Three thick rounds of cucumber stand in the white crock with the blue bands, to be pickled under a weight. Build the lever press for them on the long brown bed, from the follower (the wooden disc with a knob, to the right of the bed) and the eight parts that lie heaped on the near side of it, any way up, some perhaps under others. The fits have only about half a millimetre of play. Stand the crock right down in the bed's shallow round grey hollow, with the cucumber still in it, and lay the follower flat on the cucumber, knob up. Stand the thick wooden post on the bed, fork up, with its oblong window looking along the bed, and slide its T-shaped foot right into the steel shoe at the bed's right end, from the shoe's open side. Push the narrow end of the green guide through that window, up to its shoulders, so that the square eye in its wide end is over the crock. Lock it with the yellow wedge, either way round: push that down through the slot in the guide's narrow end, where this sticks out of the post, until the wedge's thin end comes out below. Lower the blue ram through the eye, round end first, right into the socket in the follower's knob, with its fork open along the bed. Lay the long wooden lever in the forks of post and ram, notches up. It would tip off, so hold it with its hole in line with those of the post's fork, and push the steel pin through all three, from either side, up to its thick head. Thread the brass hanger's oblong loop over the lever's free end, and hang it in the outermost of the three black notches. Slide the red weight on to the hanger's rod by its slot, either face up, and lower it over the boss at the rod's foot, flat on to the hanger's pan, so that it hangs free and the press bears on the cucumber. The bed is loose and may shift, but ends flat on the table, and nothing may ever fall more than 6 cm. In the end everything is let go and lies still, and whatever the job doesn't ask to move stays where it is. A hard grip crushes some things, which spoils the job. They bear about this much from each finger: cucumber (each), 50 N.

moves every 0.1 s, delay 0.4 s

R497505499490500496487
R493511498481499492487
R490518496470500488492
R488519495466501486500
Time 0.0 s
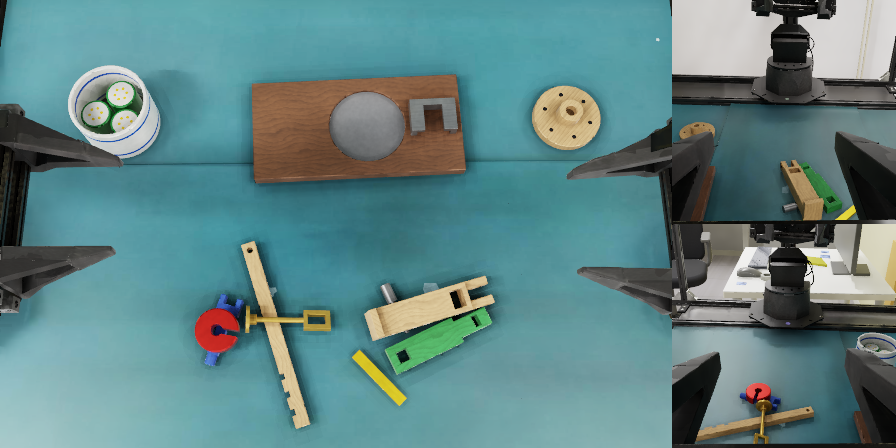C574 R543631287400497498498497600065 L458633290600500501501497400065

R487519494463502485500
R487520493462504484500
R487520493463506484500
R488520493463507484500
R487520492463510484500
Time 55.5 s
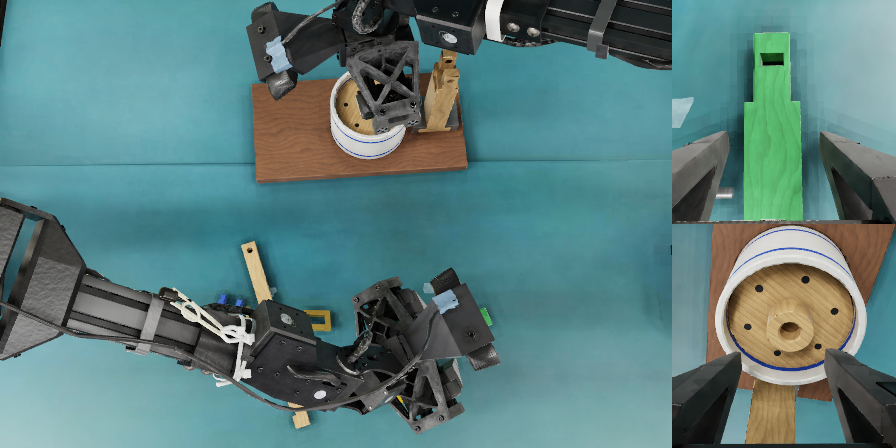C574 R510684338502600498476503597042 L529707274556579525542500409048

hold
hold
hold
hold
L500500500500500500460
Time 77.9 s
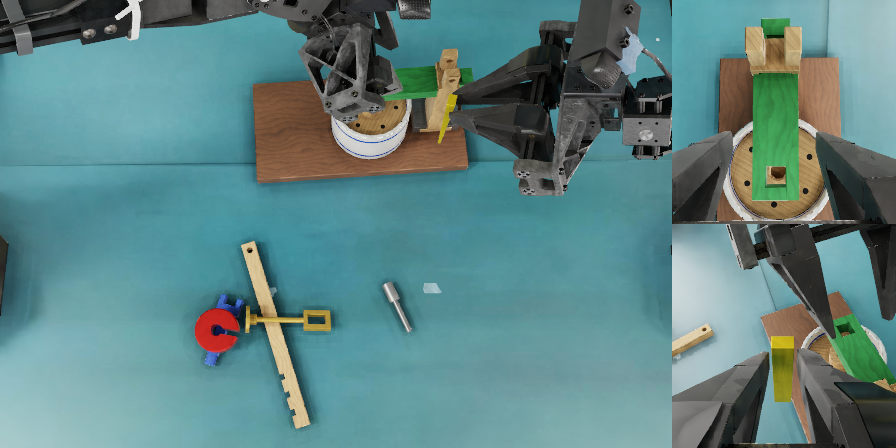C574 R525655321410539519525510596011 L515671338560580504507499400044

R506536510497492496490 L511502477525493511500
R498534502497496498490 L507503480530492508500
R495529500497498499490 L504502484533492505500
R495527499496499499490 L504499487535494499500
R496527499495500498490 L504498488536496495500
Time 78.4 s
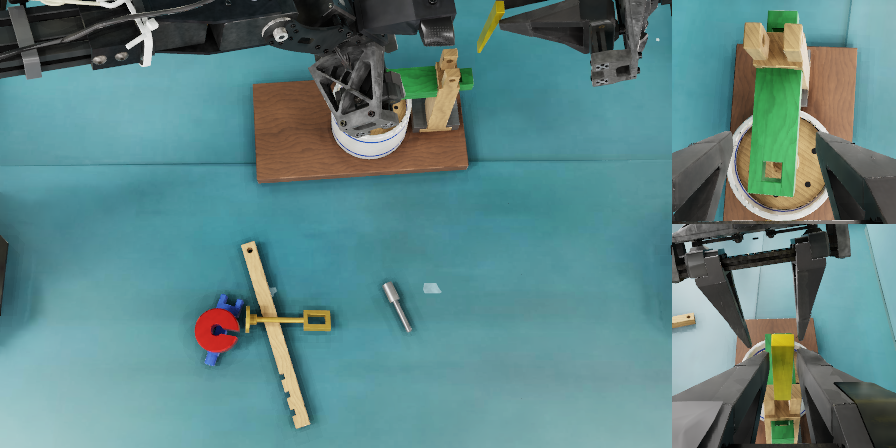C574 R535648340406533496496499600011 L515671336551584520516514402044

R496524497494500498490 L506498485535501490500
R496522495494500498490 L508499483533505488500
R497519495494499498490 L507502485524507491500
R497518495494499498490 L505502488516507494500
R498517495495499498490 L503504493509505498500
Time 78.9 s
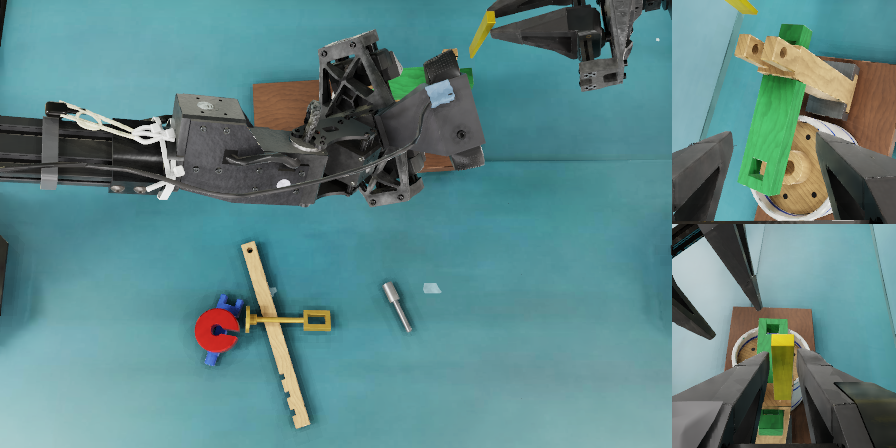C574 R534654342406533495493495600011 L517669330546563563533554422044

R498516496495499499490 L501506497505502501500
R498516496495499499490 L500506497503501502500
R498515495494499499490 L500506498
R498512496496499499490 L500506498
R499507497 L500506498
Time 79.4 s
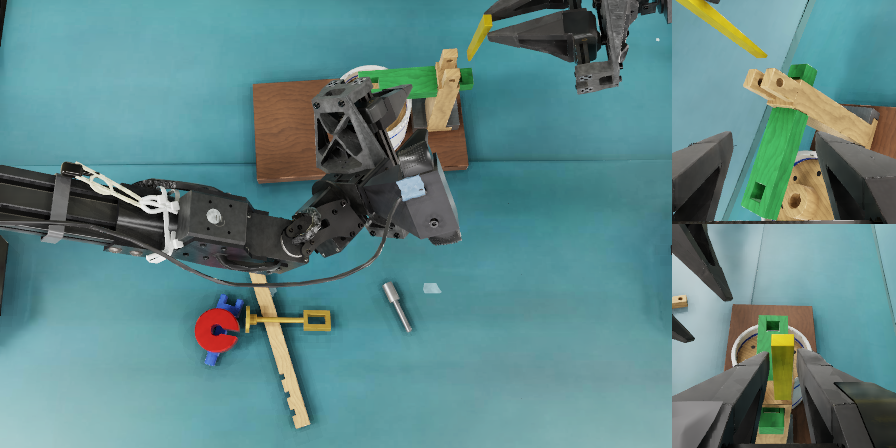C574 R534655342406533495493496600011 L519667325557538573537568436044

R499503498 L500506497
L500503497
L500501498
hold
hold
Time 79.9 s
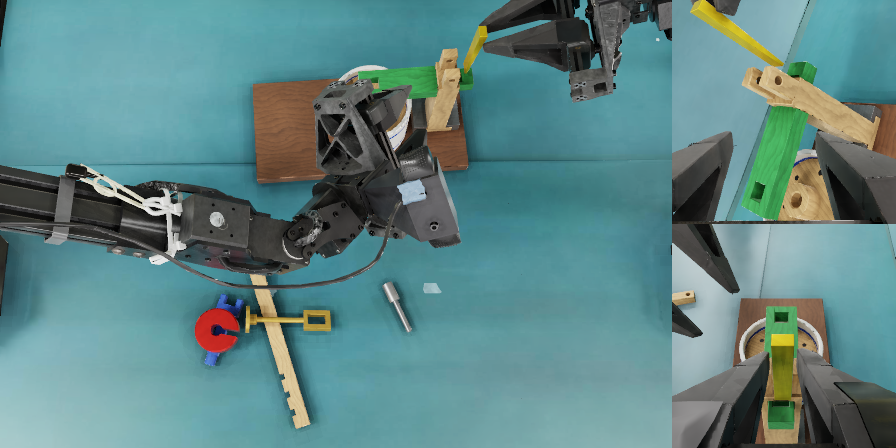C574 R534659341406533493493500600011 L519668326557537573536569437044

hold
R500501500500499499490
R500503500500498498490
R499504500
R498503501
R497501501
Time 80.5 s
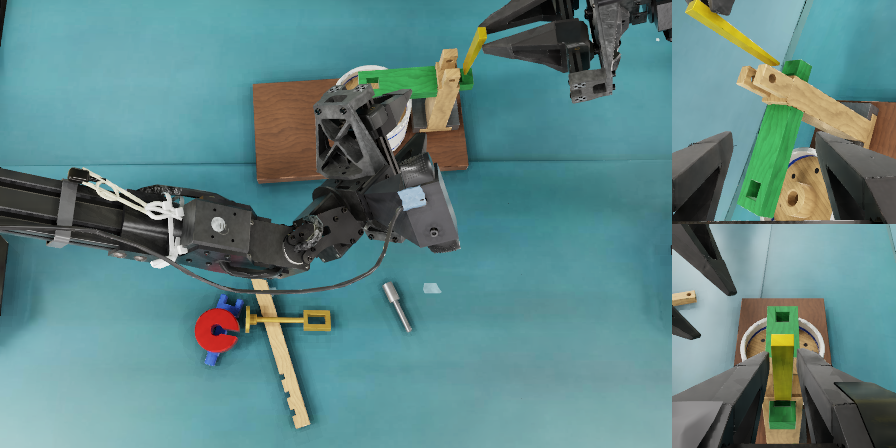C574 R534659340406534493492500600011 L519669325557537573535570437044

R497502502
R497502502
R498503503
R498501502
R499501502
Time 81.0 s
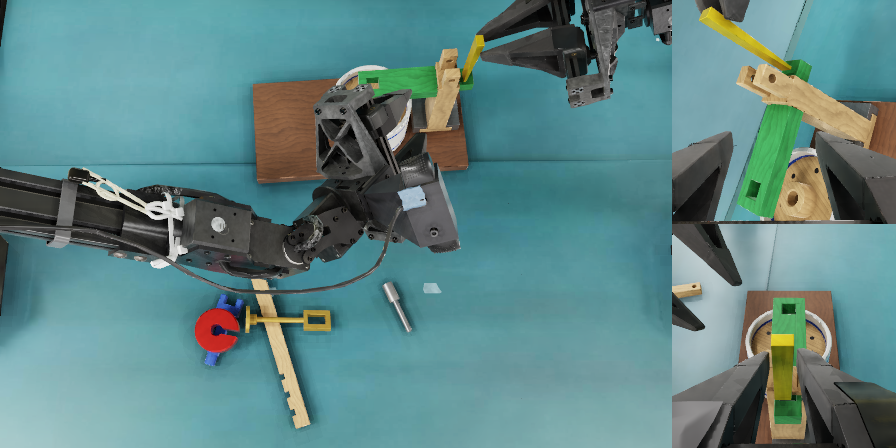C574 R533661340407535491491501600011 L519669325557537573535570437044

hold
hold
hold
R500500501
hold
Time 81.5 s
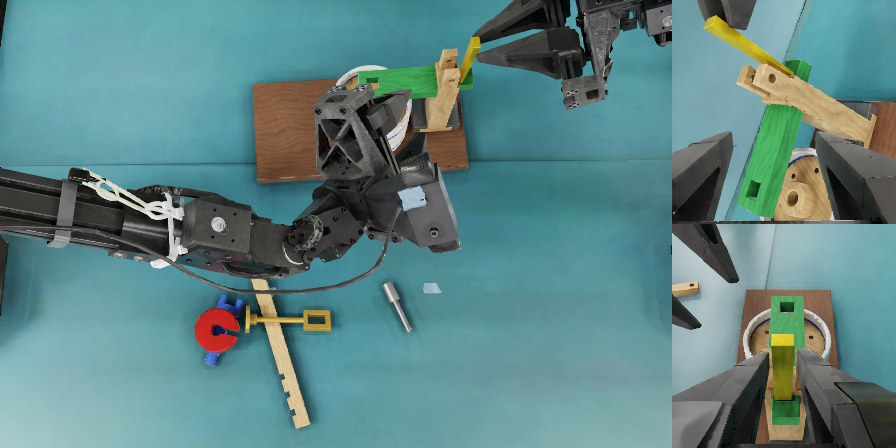C574 R533662340407535491491501600011 L519669325557537573535570437044

R500501501
R500502501
R500503500
R501503500
R501503500
R502504500
R501505499
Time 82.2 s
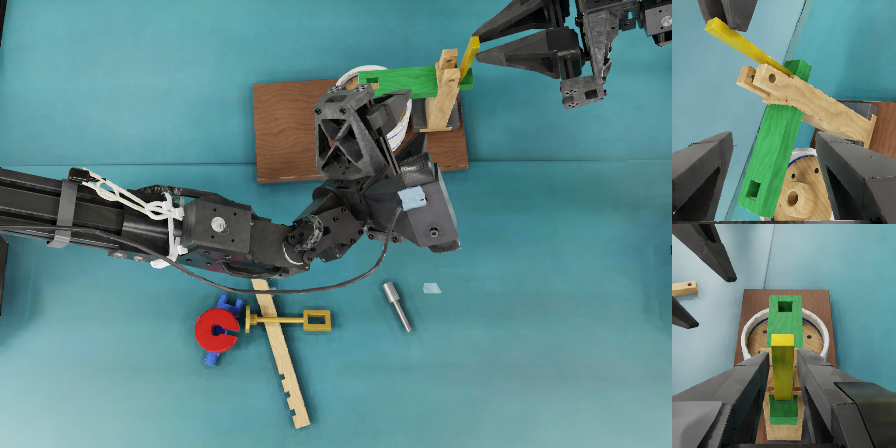C574 R533663340407535491491501600011 L519669325557537573535570437044

R501504500
R501503500
R502502499
R502502499
R502502499
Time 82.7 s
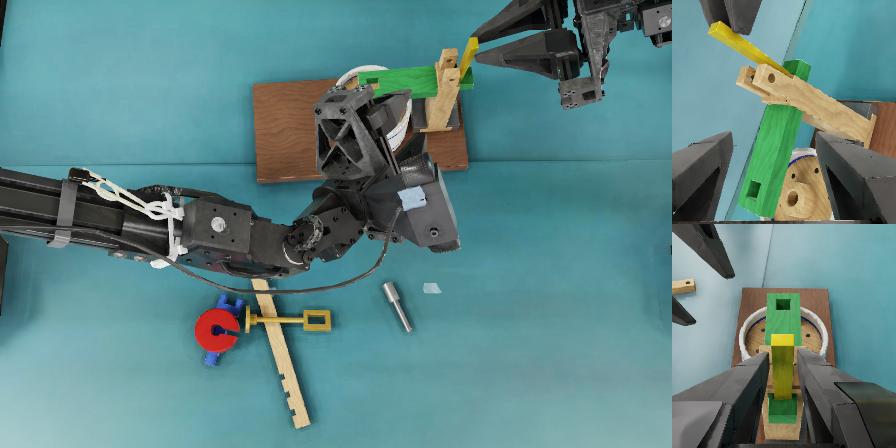C574 R532664340407535491491500600011 L519669325557537573535570437044

hold
hold
hold
hold
hold
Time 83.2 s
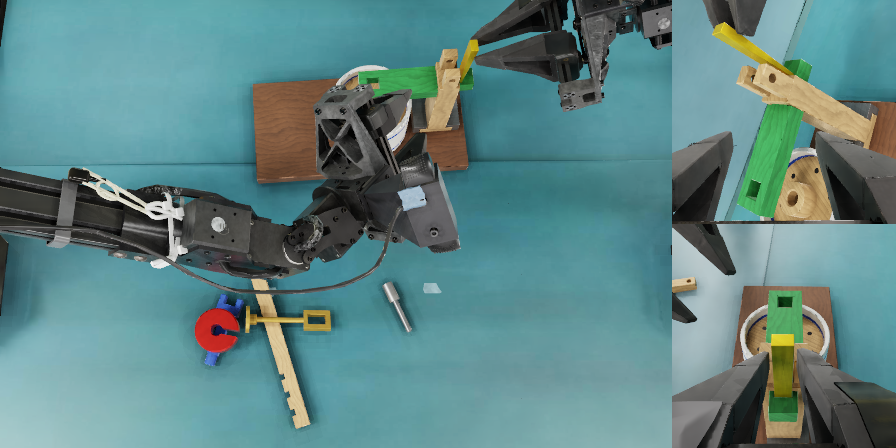C574 R533664340407535491491500600011 L519669325557537573535570437044

R500502500
R498504499
R499507500
R499508500
R499508500
R499507500
R499507499
R499508499
R499508499
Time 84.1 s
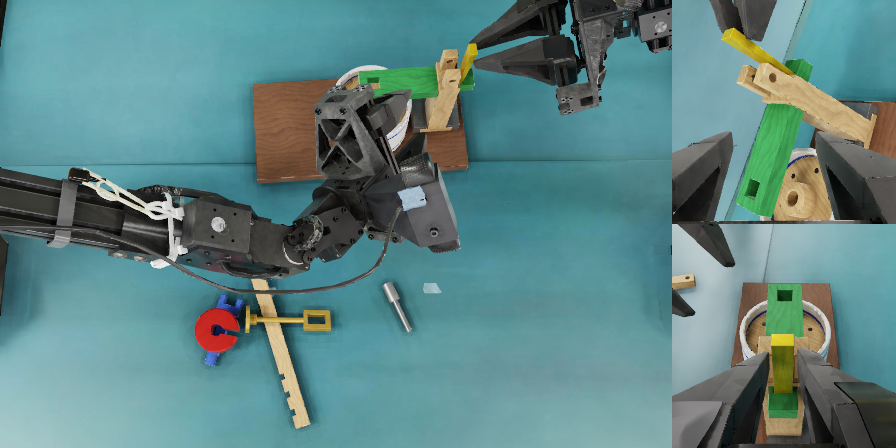C574 R533666340407535491491500600011 L519669325557537573535570437044

R499508499
R500508498
R500506498
R500505498
R500504499
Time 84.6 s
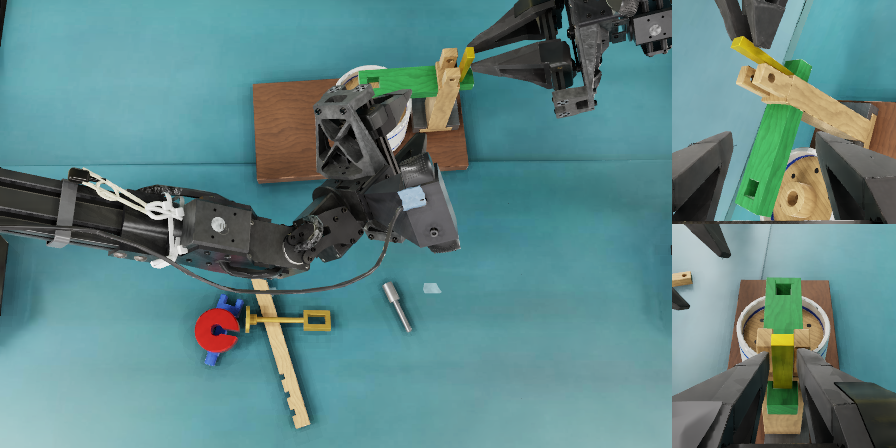C574 R532668340406534492491500600011 L519669325557537573535570437044

R500504499
R500504499
R500504498
R500503498
R501500500501500500490 L488501489495498503521
R501497501 L476502479490496506521
R501497501501501500516 L461504464484496510512
R501497502501501500516 L453506455479495513500
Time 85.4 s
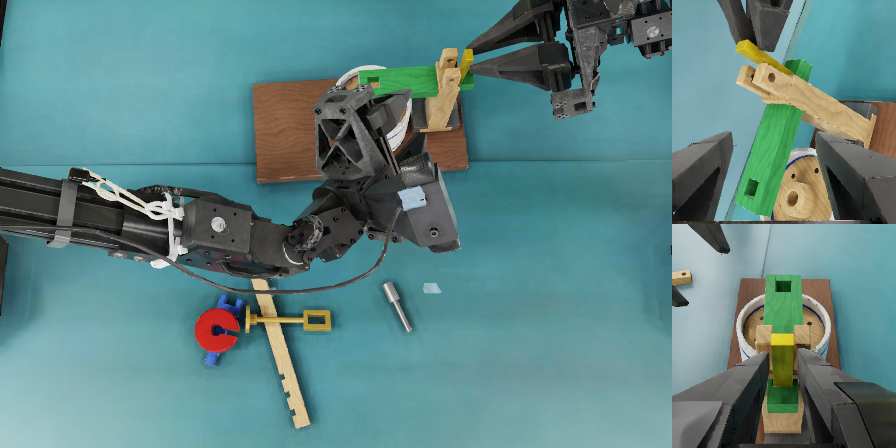C574 R532669340406534491491500600011 L519669325557537573535570437044

R510495502500500501512 L448512450476496516500
R518490502 L446515450474496517500
R528486504 L445516449472497517500
R532483505 L445516448470498518500
R521486504 L445518450469498518500
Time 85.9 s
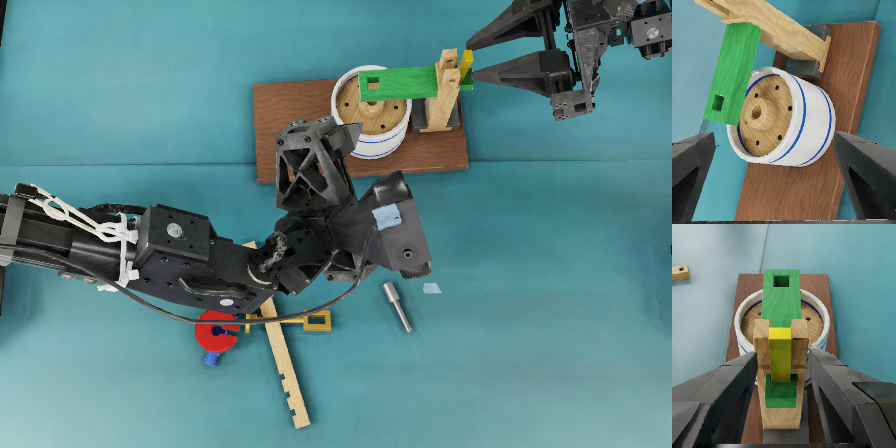C574 R533670341407535492492500600024 L507672315547556568530563428064

R510491502 L446520451468498519500
R502494499 L450521453469499518500
R500494500 L454520455471499516500
R500494500 L469519469479498511500
R500494501 L481518483487498506500
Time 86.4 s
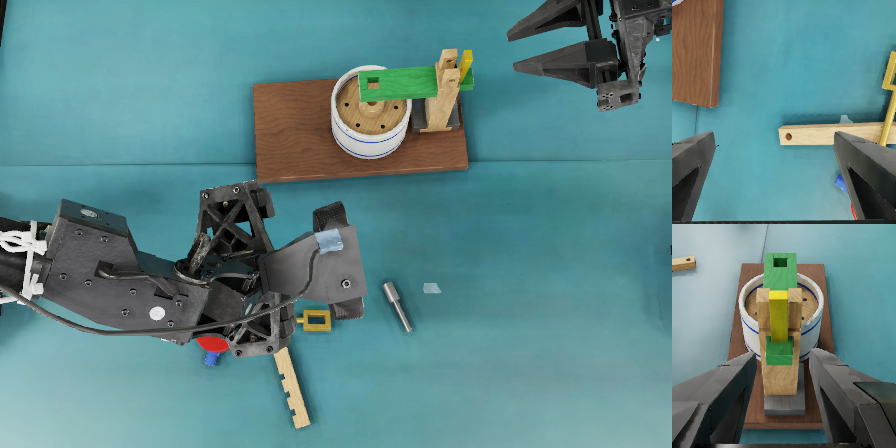C574 R543667342406534492491500600025 L481681291521591535517532407064

R500495500 L491514494493499502500
R500497500 L496512499497499501500
L499508501
L499506501
L499505501
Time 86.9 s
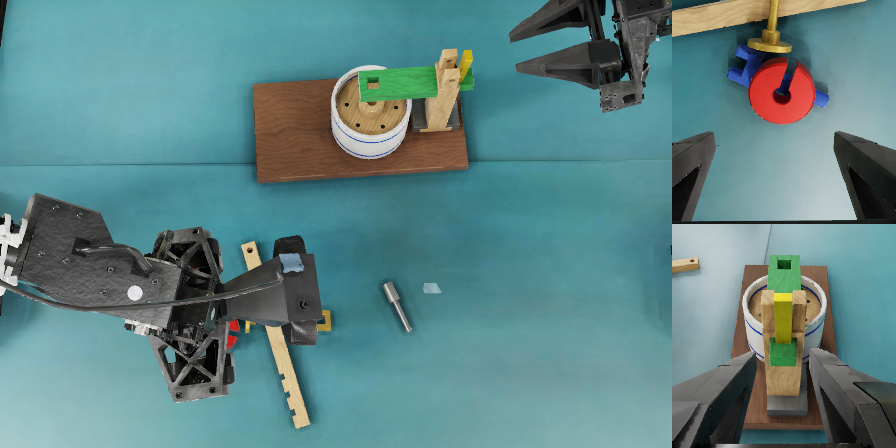C574 R543666341406534491491500600025 L466689276502600504514503401064

L499504501
L499503502
L499502502
L500502501
hold
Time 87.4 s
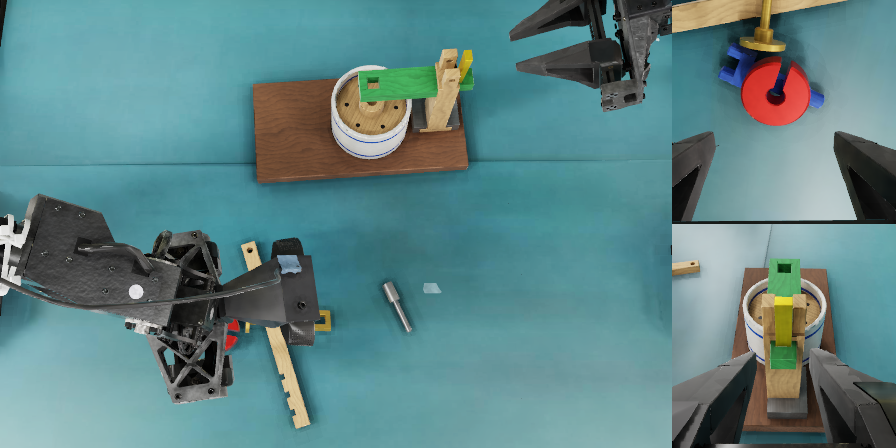C574 R543666341406533491491500600025 L466690276502600502515502401064

hold
hold
hold
L500508500499491500500
L501515500499482500500
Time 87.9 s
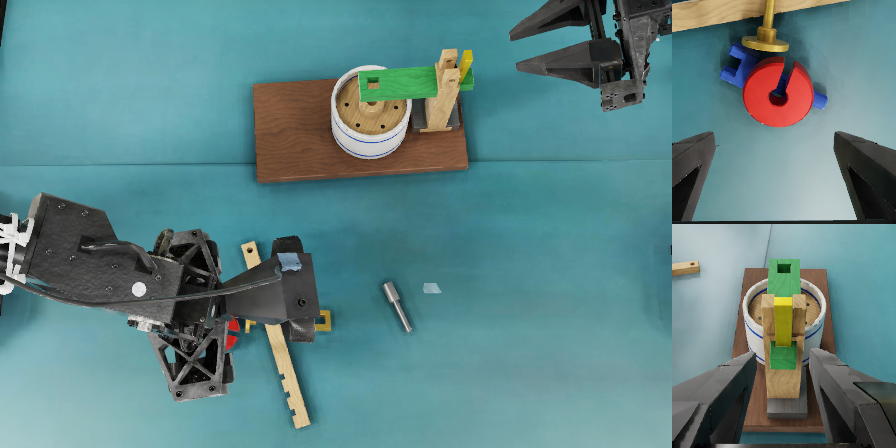C574 R543666341406533491491500600025 L466691276502600502515502401064

L501522501499475500500
L501525501499474500500
L500523501499482500500
L500519501500490500500
L500515500500496500500
L499513500
L499509500
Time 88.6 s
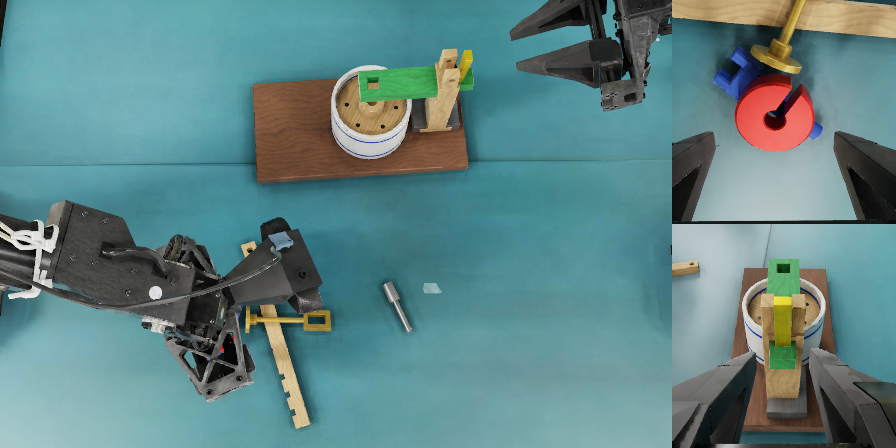C574 R543666341406533492491500600025 L466698276501600501540500409064

L499506500
L499503500
L498502500
L499501500
hold
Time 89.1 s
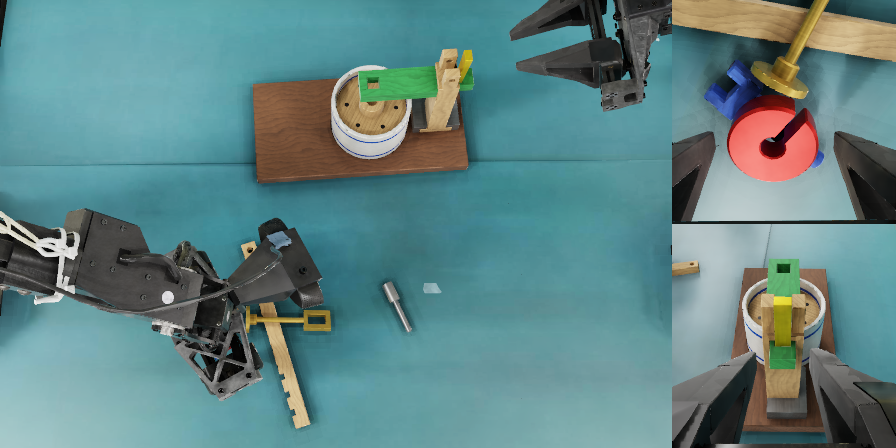C574 R543666341406533492491500600025 L466705276501600501548500412064

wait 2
L499500500500499501460
L499500500500500501460
L499500500500500500460
L500499500500500500460
L499500500500500500460
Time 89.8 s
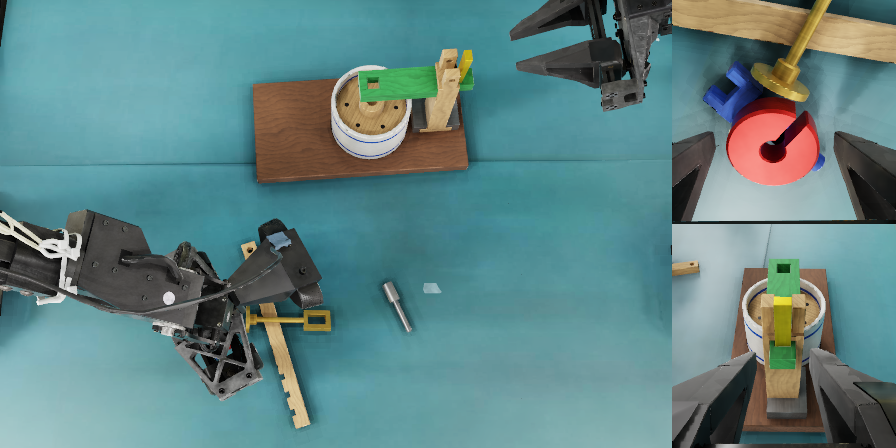C574 R543666341406533492491500600025 L466705276501600501548500412058

L500499500500500500460
L500490500
L501480500
L503468500
L507460499499501496490
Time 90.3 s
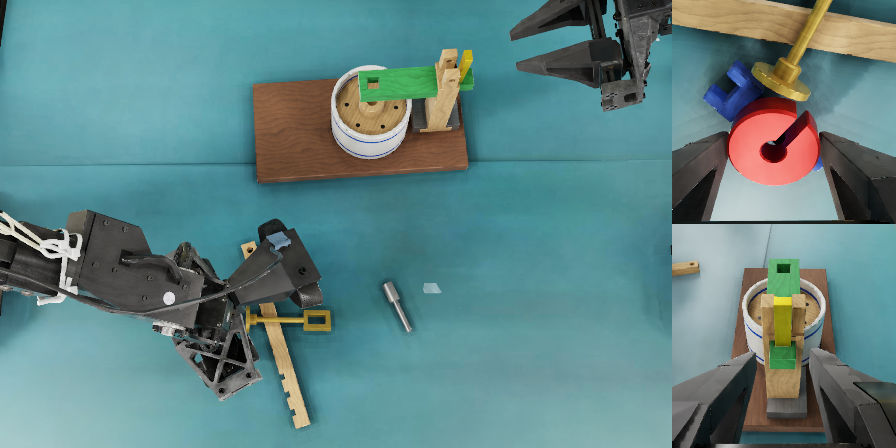C574 R543666341406533492491500600025 L466705276501600501548500412048

L507469499499501496490
L507481499499501496490
L508489499500500497490
L508491499500500497490
L508492499500501497490
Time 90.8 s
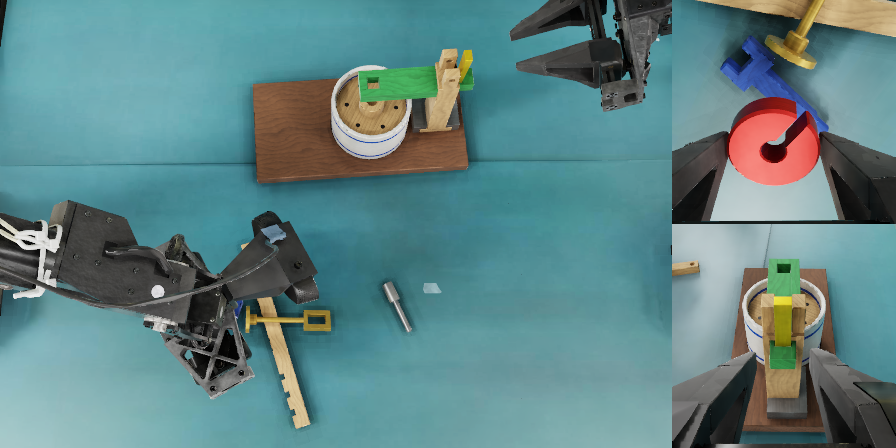C574 R543666341406533492491500600025 L464698276498600501548502412048

L507492499499501497490
L506493499500500497490
L504496500
L502498500
hold
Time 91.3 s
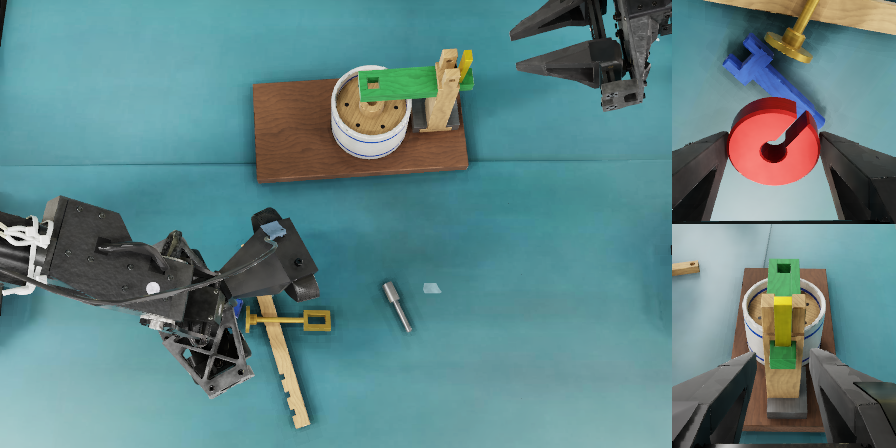C574 R543666341406533492491500600025 L465696276499600501548501412048

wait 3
L490505491500511501490
L479510482500522502490
L470513473500534502490
L467513468500541503490
L466513468500543502490
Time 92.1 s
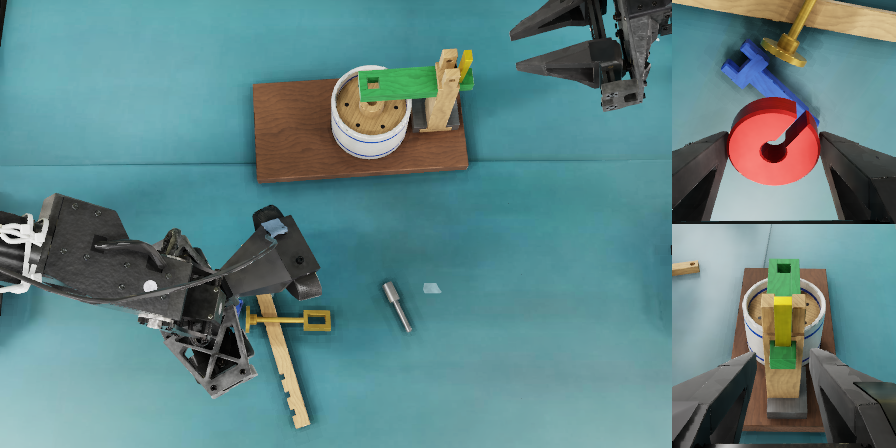C574 R543666341406533492491500600025 L466694276501600501547500412048

L466513469500543502490
L469513471500541501490
L472514474500539501490
L480517482500528501490
L486520489500517501490
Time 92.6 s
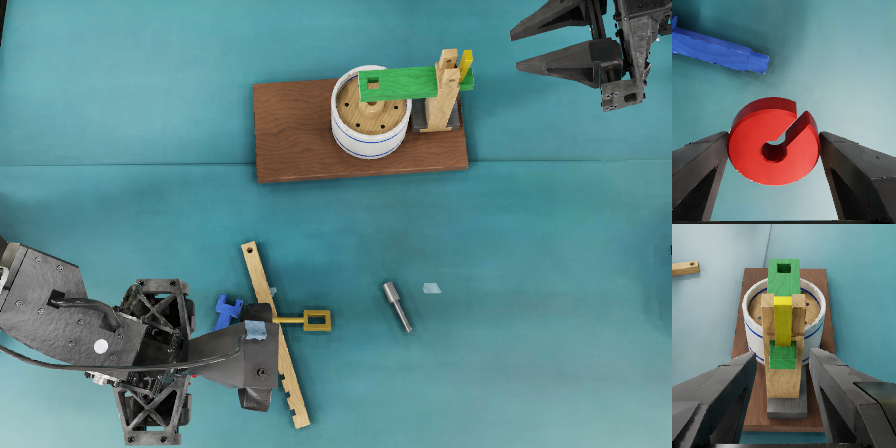C574 R543666341406533492491500600025 L457697266501600501500501400048

L491522496500508502490
L492523500501503503490
L491519502501501503490
L491515502502501503490
L491511502502501503490
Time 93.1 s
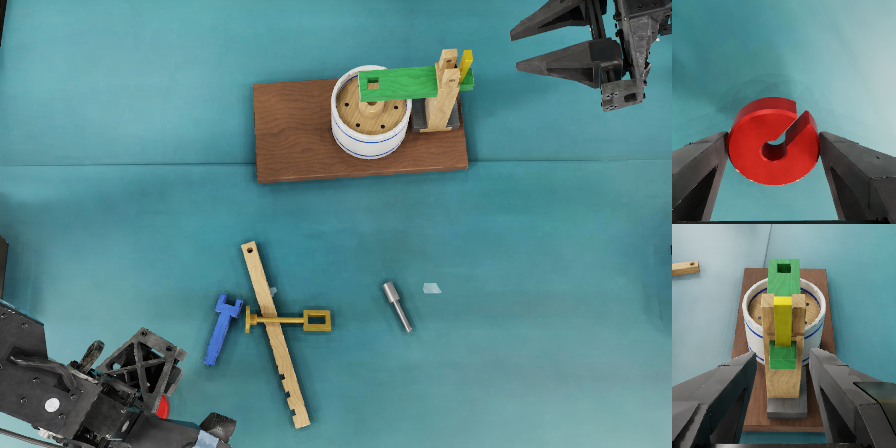C574 R543666341406533492491500600025 L449702255504600499450501413048

L491509502501501503490
L492508502501501503490
L492508503501500503490
L491508503501501503490
L493506502
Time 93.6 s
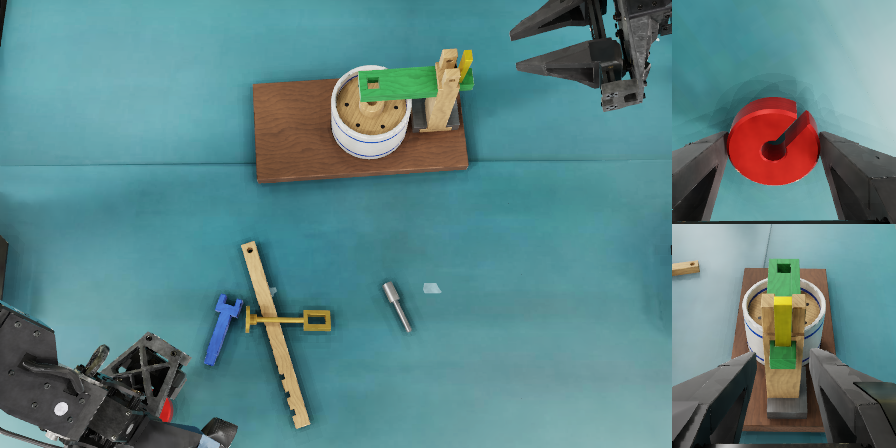C574 R543666341406533492491500600025 L449706254504600499448501414048

L496504501
L498502500
hold
hold
hold
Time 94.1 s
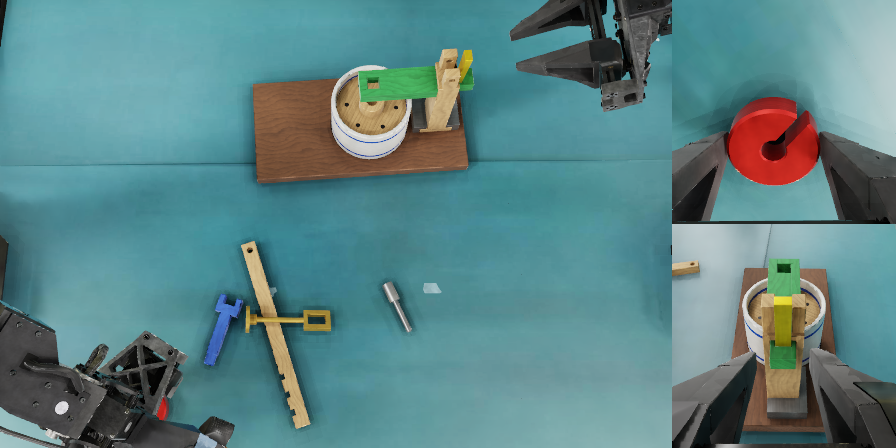C574 R543666341406533492491500600025 L447707255502600499448500415048

hold
hold
hold
L500500500500500500516
L501500500500500500516
L500500500500500500514
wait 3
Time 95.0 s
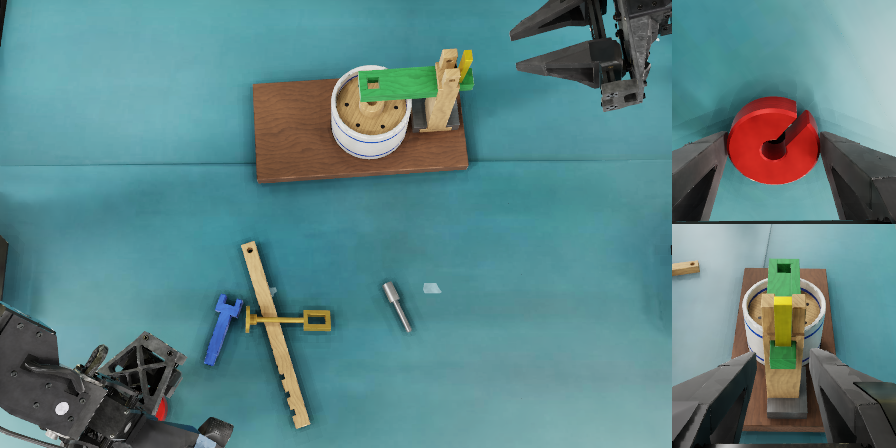C574 R543666341406533492491500600025 L447708255502600499448500415048

hold
L505486500500499499500
L510471498499498497500
L520462503498494495479
L527461509497490495479
L544470525498482496488
L559479537500476496500
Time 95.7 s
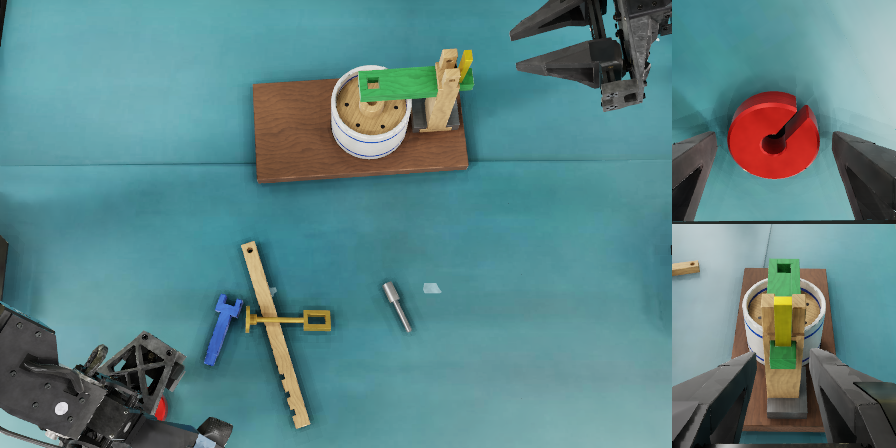C574 R543666341406533492491500600025 L447707255501600500447500415062

L568484542500474495500
L569486543499474495500
L566488540498477494500
L564489538498479494500
L550497529499485495500
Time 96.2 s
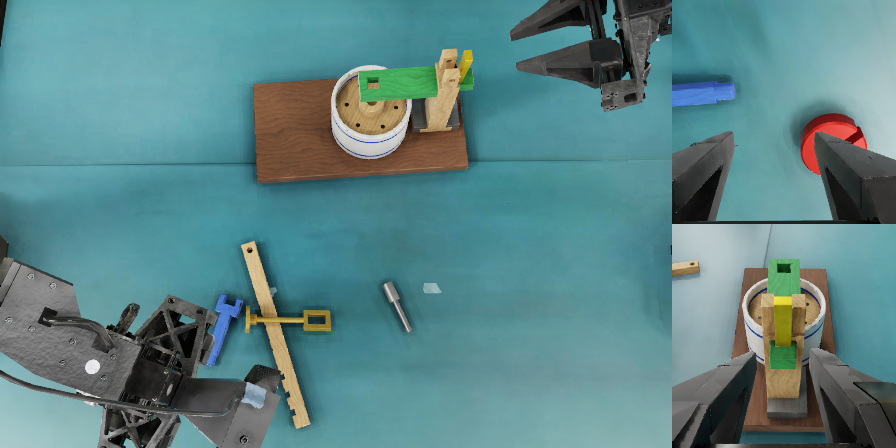C574 R543666341406533492491500600025 L462695263506600499466501406043

L537502520499490495500
L521505511499494497500
L513503506499497497500
L508500504500498497500
L508496504500498497500
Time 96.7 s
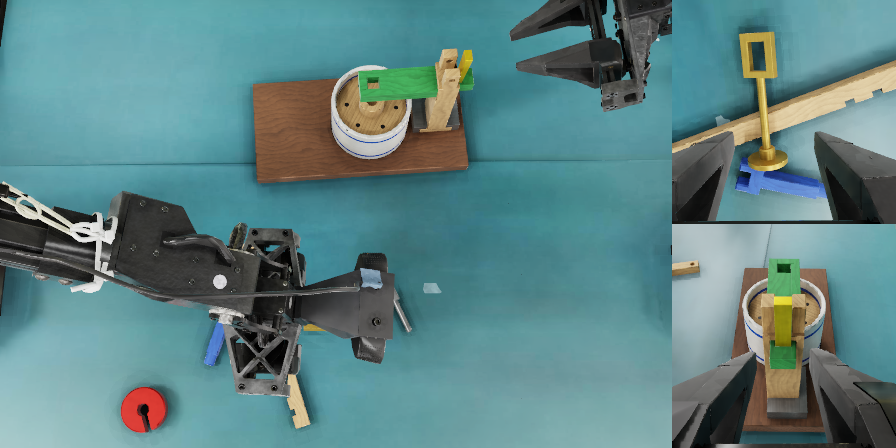C574 R543666341406533492491500600025 L486693277511599500495500400043

L506495504
L505496504
L505496504
L505495504
L505495503
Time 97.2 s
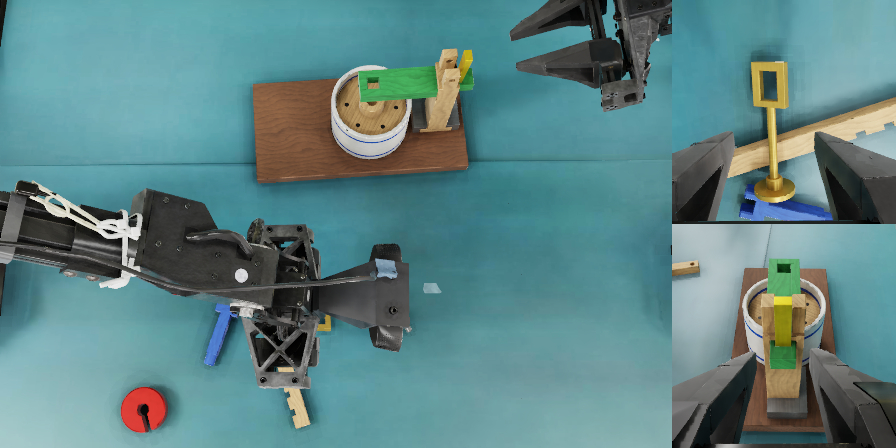C574 R543666341406533492491500600025 L489696278513599500498500400043

L504495503
L502497502
L501498501
hold
L501498499
L501498499
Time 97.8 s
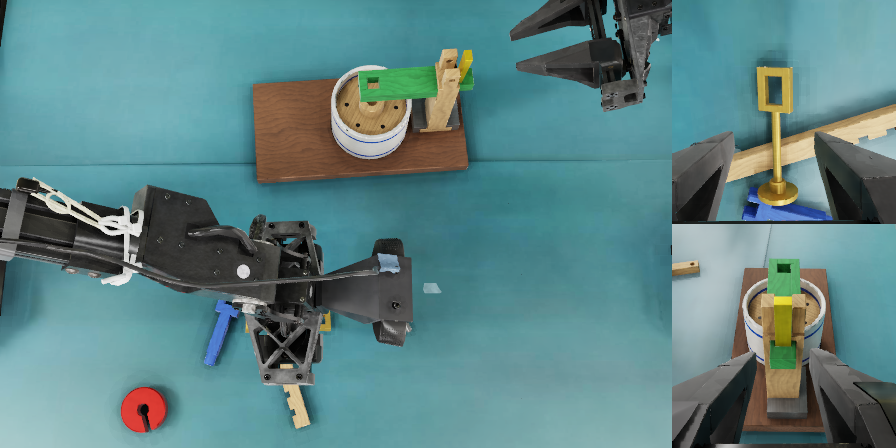C574 R543666341406533492491500600025 L490695279514599500499500400043

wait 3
L501510500
L503521499
L503529499
L500534500
L498530500
L497527500500500503500
L495521500500500503500
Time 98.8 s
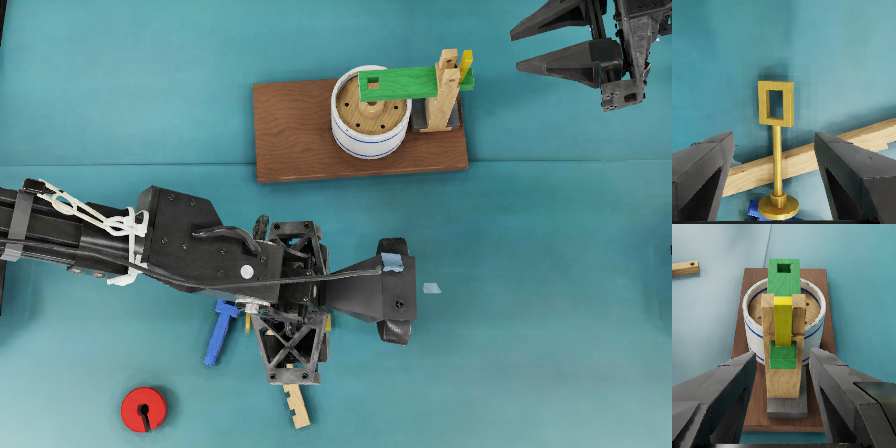C574 R543666341406533492491500600025 L493697279516599500499500400043

L494517500500500503500
L494513501
L493511501
L493510501500500503500
L493510501500500503500
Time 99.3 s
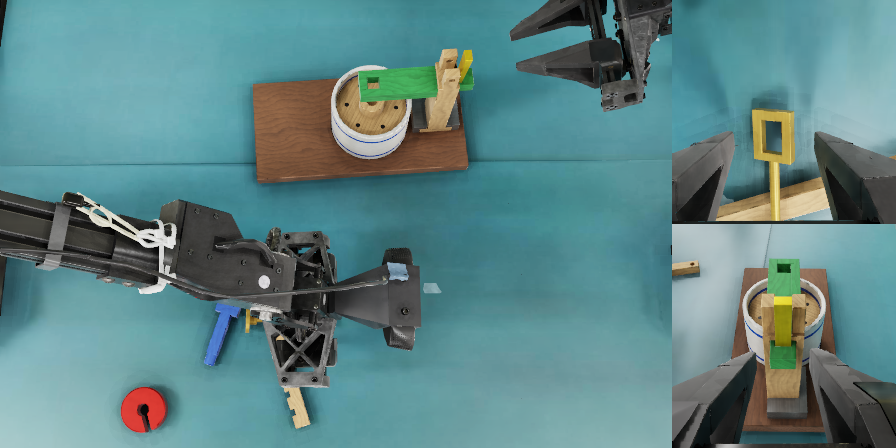C574 R543666341406533492491500600025 L494705279516599500499500400043

L493510501501500503500
L493510501501500503500
L495507501
L497504500
L498502500
hold
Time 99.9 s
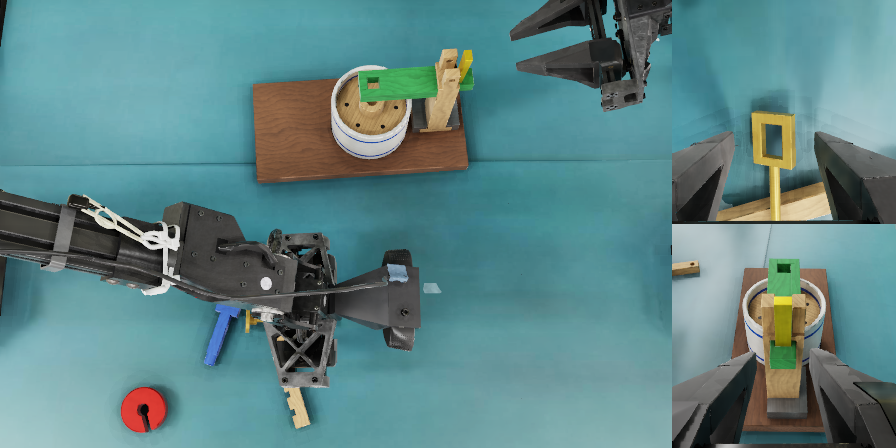C574 R543666341406533492491500600025 L494707279516599500500500400043

hold
hold
hold
L501499499499500500460
L500500499500500500460
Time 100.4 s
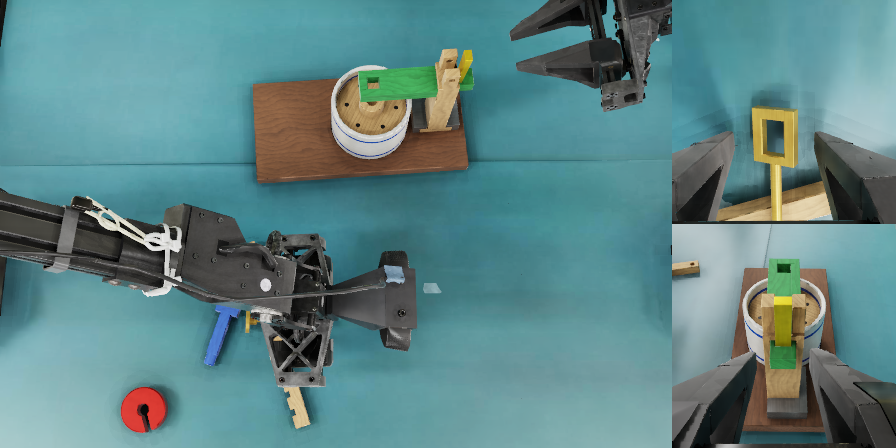C574 R543666341406533492491500600025 L493708279514599500500500400043

L500500499500501500471
L500499500500501500478
L500499500500500500478
L500500500500500500478
L501489500
L500479500
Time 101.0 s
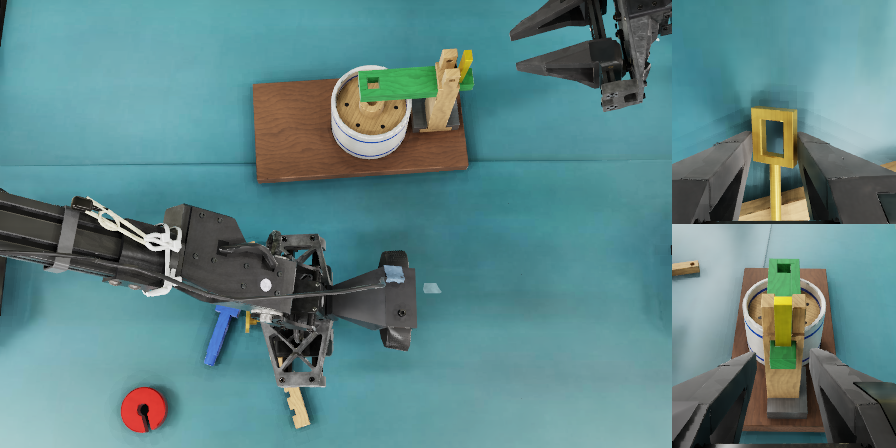C574 R543666341406533492491500600025 L493708279514599500500500400022

L501467500
L506458500
L507467500500500497490
L507479500500500497490
L505488500
L506489500500500497490
L506489500500500497490
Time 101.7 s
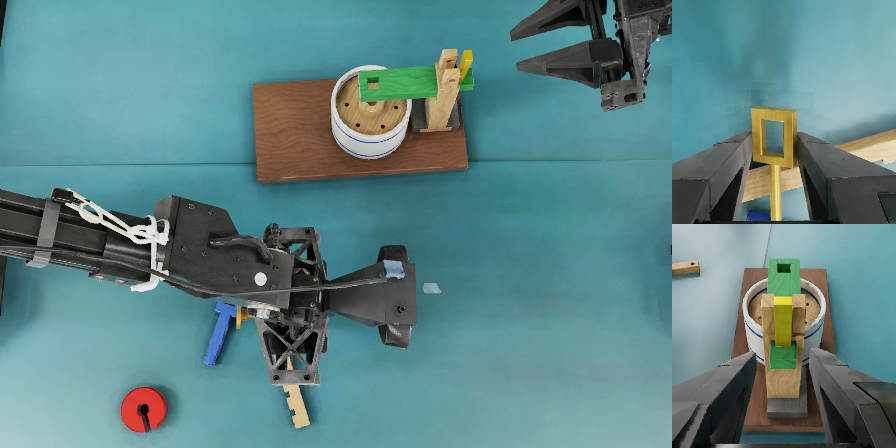C574 R543666341406533492491500600025 L491702280511599501500501400022

L506489500500500497490
L505491499
L503495500
L502497500
hold
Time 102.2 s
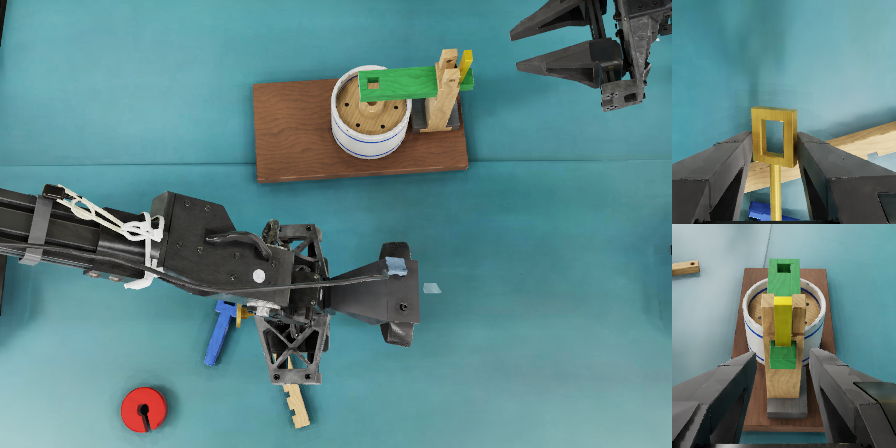C574 R543666341406533492491500600025 L492699280512599501500501400022

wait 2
L487503499499510501490
L474506497499520504490
L460509497500530505490
L454510499500536505490
L451508499499539505490
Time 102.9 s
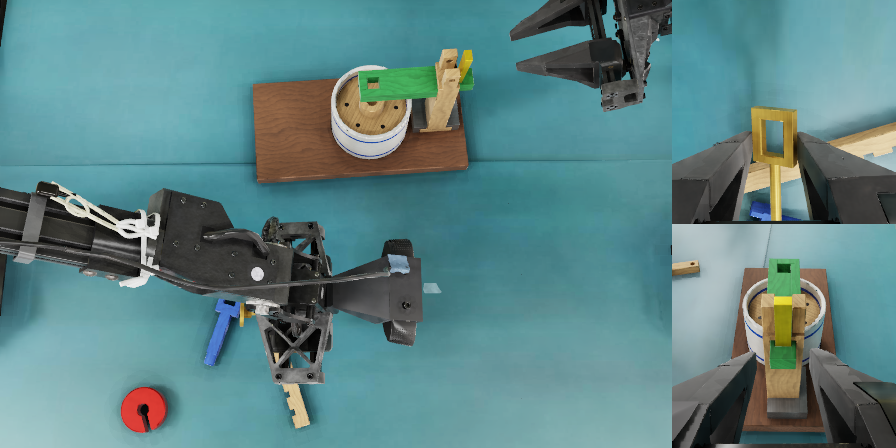C574 R543666341406533492491500600025 L493697280513599501500501400022

L450508499499539505490
L449509500498539504490
L448509500498540503490
L448510500497539502490
L448510500497539502490
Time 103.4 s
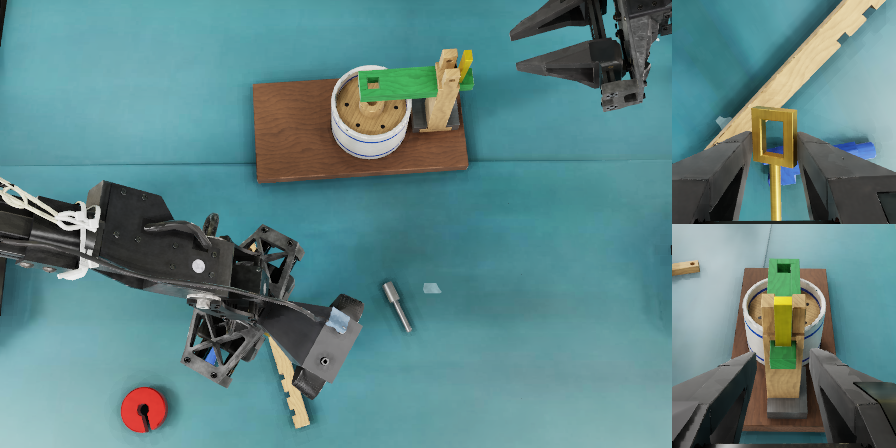C574 R543666341406533492491500600025 L477698278508600495446500416022

L452512500497536501490
L457514501497533501490
L469519501498521502490
L479523501499511503490
L487523501499504503490
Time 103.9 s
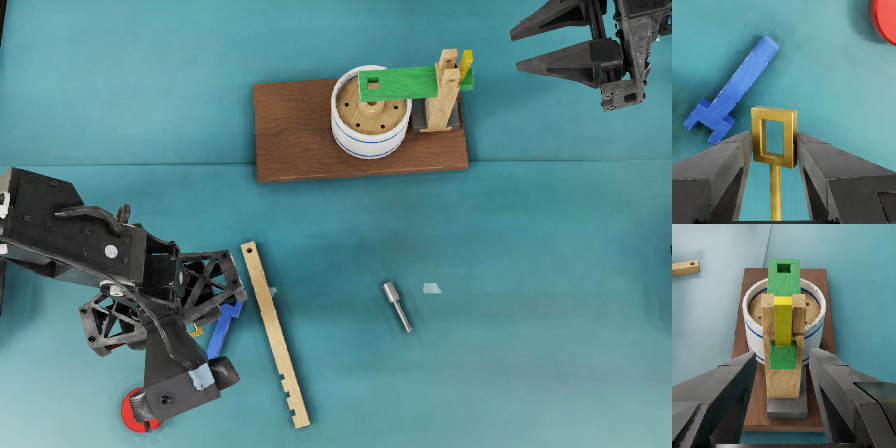C574 R543666341406533492491500600025 L459699278504599490407500463022

L488524501500500504490
L488521501500499505490
L488517501500499505490
L488514501499499506490
L488512501499499506490
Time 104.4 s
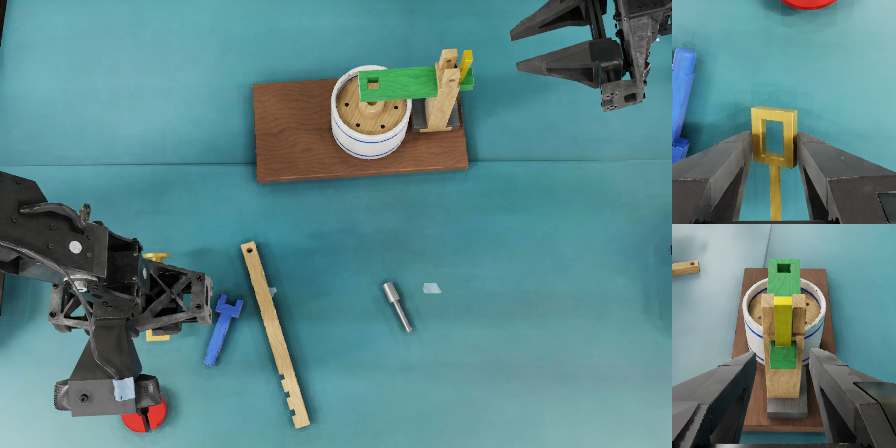C574 R543666341406533492491500600025 L451703278505599487400504496022

L488511501500499505490
L489511502500499505490
L488511501500499505490
L491508501500499504490
L494505501500499503490
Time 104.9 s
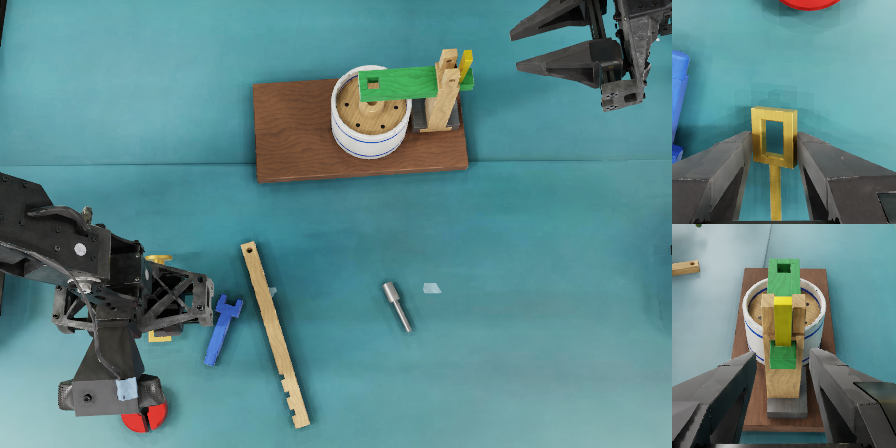C574 R543666341406533492491500600025 L451705278505599487400505496022

L497503501
hold
hold
hold
hold
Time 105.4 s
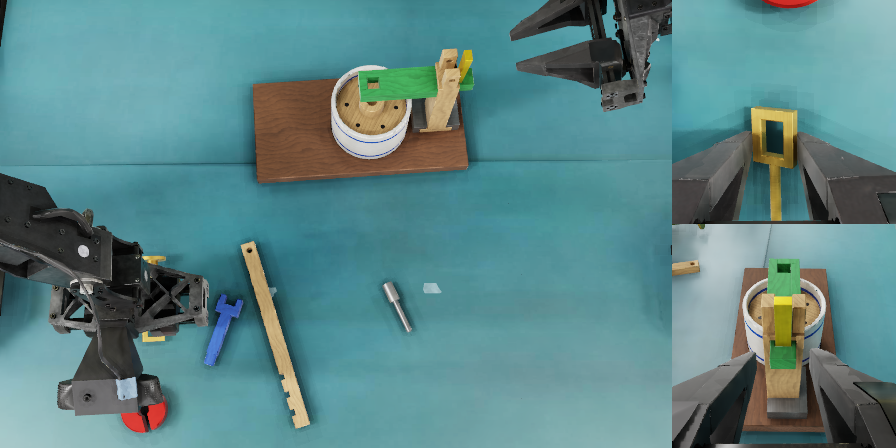C574 R543666341406533492491500600025 L448707278501599487400501495022

L500500500500500500516
L500500500500500500516
L500500499500500500513
hold
hold
hold
